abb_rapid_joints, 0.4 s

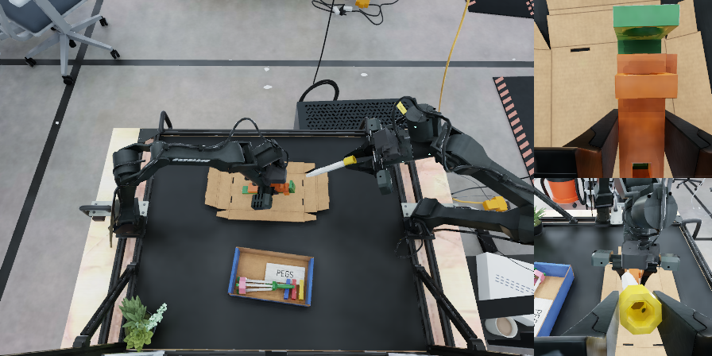R joints -35 50 58 -38 -32 -17, 84 -187 311, -1 90 -43, 100 1 -1, 22. L joints 17 112 81 -30 10 21, 105 -5 88, -4 -51 -86, -99 12 -2, 26. Camera -294 19 1025, 42 0 -91, 1 -100 0
T_ROB_R: MoveAbsJ [-35.4,50.5,57.8,-38.4,-32.3,-17.1], vmax, fine, tool0;
T_ROB_R: g_MoveTo 22.2;
T_ROB_L: MoveAbsJ [16.8,112.2,81.2,-30.1,10.4,20.9], vmax, fine, tool0;
T_ROB_L: g_MoveTo 26.2;

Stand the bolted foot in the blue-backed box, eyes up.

T_ROB_R: g_MoveTo 0.0;
T_ROB_L: MoveAbsJ [16.3,102.3,65.5,-11.7,12.1,14.7], vmax, fine, tool0;
T_ROB_L: g_MoveTo 0.0;
